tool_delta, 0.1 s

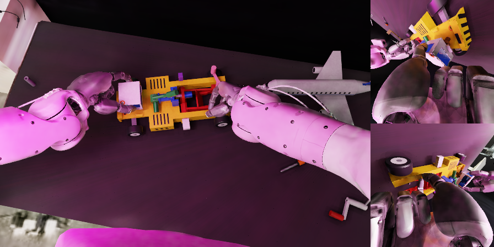R 67 747 276, -45 88 -15, -38 -34 -86, 4, tips -41 -90 193, -41 -100 192, -26 -78 97, -6 -81 91, 13 -87 80. L -153 699 294, 51 86 4, -21 8 97, 63, tips -57 63 195, -59 140 196, -28 80 95, -8 83 91, 11 89 80. Camera 802, 0 95 30, 100 0 0

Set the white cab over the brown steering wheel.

R500500500500500500499 L502500505500500500457t500500500m500500500r500500500
